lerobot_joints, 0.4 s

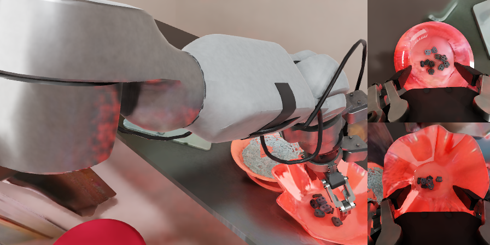R joints 22 48 -78 48 133 -42 31, 702 -430 51, 32 -11 -94, -32 -95 0, 100. L joints -11 -28 63 -100 -115 41 -38, 527 281 53, 34 -6 -94, -17 -98 0, 100. Camera 234 -652 573, 42 68 -61, 85 -53 0
{"right_j1.pos": 22.4, "right_j2.pos": 48.3, "right_j3.pos": -78.5, "right_j4.pos": 48.5, "right_j5.pos": 133.1, "right_j6.pos": -41.6, "right_j7.pos": 30.8, "right_grip.pos": 100, "left_j1.pos": -10.6, "left_j2.pos": -28.2, "left_j3.pos": 62.7, "left_j4.pos": -99.6, "left_j5.pos": -114.9, "left_j6.pos": 41.4, "left_j7.pos": -37.9, "left_grip.pos": 100}

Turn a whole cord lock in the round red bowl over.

{"right_j1.pos": 22.7, "right_j2.pos": 48.7, "right_j3.pos": -79.2, "right_j4.pos": 48.2, "right_j5.pos": 133.4, "right_j6.pos": -41.8, "right_j7.pos": 30.5, "right_grip.pos": 100, "left_j1.pos": -10.6, "left_j2.pos": -28.3, "left_j3.pos": 62.7, "left_j4.pos": -99.5, "left_j5.pos": -114.9, "left_j6.pos": 41.4, "left_j7.pos": -37.8, "left_grip.pos": 100}
